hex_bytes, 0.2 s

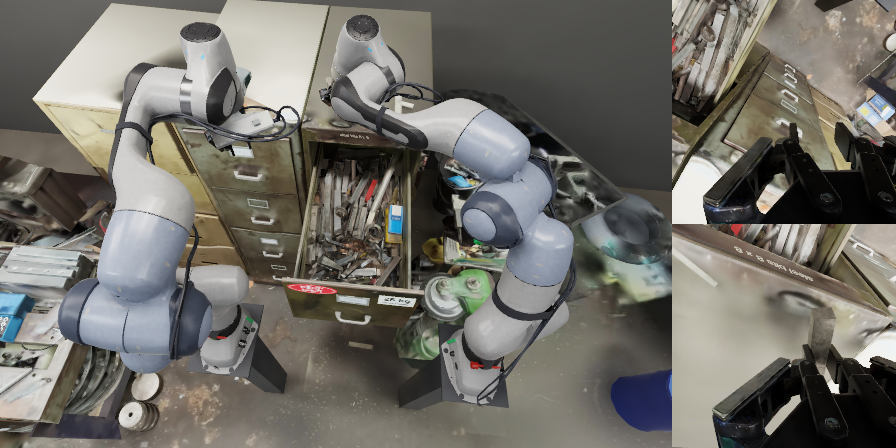R 9 740 871, -14 91 39, -96 -2 -29, 19. L -250 703 659, -4 99 13, -88 3 -47, 42. Camera 2278, 0 86 52, 100 0 0

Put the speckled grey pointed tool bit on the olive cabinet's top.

7A98018A380E810804FEA7FB7FE803800800800864
